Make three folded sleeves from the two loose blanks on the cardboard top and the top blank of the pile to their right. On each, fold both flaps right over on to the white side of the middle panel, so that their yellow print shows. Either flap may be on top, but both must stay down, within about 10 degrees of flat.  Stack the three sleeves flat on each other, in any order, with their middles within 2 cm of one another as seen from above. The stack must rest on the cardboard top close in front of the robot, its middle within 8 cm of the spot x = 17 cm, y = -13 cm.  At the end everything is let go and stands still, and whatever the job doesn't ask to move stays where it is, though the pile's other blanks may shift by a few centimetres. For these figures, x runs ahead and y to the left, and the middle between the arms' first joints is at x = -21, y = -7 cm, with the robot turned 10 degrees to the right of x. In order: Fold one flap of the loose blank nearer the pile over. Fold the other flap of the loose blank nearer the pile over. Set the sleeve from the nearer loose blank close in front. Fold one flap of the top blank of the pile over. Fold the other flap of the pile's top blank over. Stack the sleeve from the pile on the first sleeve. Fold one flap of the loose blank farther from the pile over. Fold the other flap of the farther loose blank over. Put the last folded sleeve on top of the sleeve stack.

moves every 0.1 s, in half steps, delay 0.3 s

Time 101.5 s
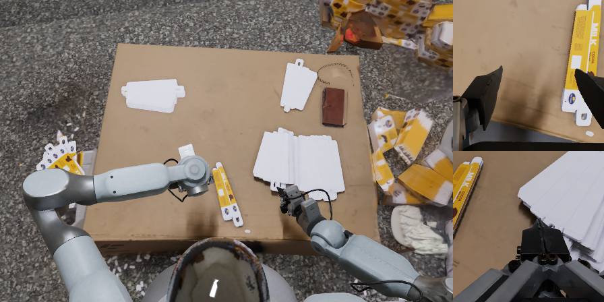C569 R546818339463564567587500549000e633722238 L474809337496599515596500529067e391717304

hold
hold
hold
hold
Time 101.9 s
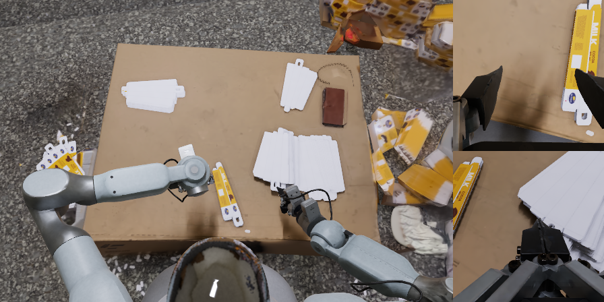C569 R546818339463564567587500549000e633722238 L474809337496599515596500529067e391717304

hold
hold
hold
hold
